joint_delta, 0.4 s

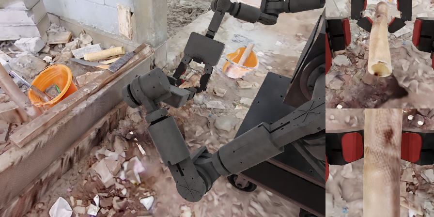R joints -28 79 44 -61 71 84 -59, 510 -16 286, 8 54 -84, 99 2 10, 4. L joints -124 -71 105 -102 -77 90 50, 483 120 424, 11 -83 -54, -99 -3 -16, 106. Camera 135 823 1058, 37 -61 -70, -84 -54 2

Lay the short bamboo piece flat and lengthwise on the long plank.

R503501500501498505502496 L502495507504509494503500
